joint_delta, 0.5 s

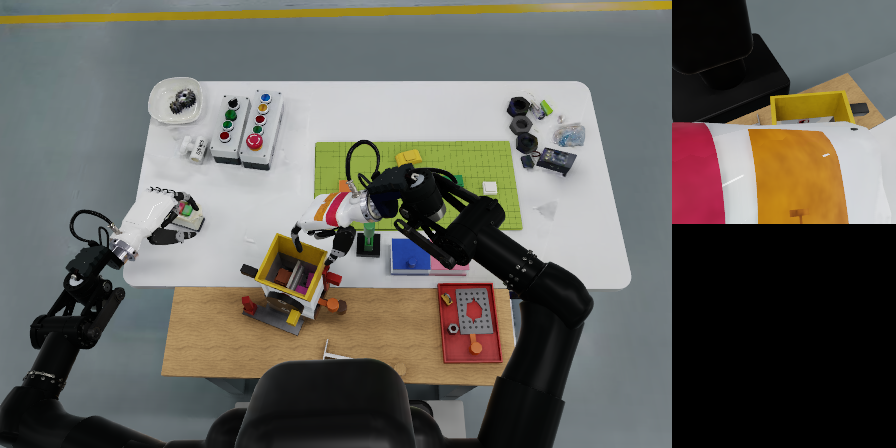R joints 94 -23 10 70 -73 40 21, 365 32 293, -68 35 -65, 45 90 1, 47, tips -72 105 182, -80 179 201, -69 120 145, -87 120 134, -108 124 127. L joints -29 54 -49 -76 90 -1 -18, 479 293 187, 7 -77 -64, 98 -5 17, 47, tips -1 134 173, 3 203 183, 17 144 132, 32 153 122, 53 161 116. Camera 19 -29 1207, 41 2 -91, 2 -100 -2

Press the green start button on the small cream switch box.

R505439484546538488483507t500500500i500499500 L508469512544541557498503t500500500i500499500r500500500
